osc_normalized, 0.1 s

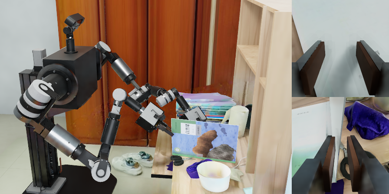R 629 -231 136, 83 -9 -55, -20 -97 -16, 11. L 796 -38 28, 62 -36 -69, -50 -86 0, 30. Base. Camera 768 -1684 843, -16 92 -34, 98 18 0

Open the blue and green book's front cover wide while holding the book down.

[-0.001, -0.030, -0.011, 0.036, 0.002, -0.029, 0.30, 0.000, 0.000, 0.000, 0.000, 0.000, 0.000, 0.18, 0.000, 0.000, 0.000]
